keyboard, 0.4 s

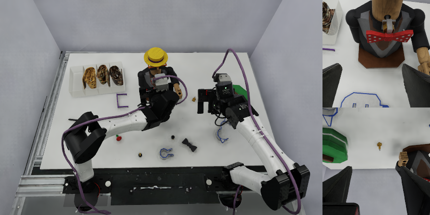R 235 783 466, -9 70 71, -100 -4 -9, 91. L -9 790 544, -18 22 96, 98 -2 19, 92. Camera 962, 2 87 50, 100 -3 0

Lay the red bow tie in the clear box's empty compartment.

L> d11 f2 w6 i1 j2
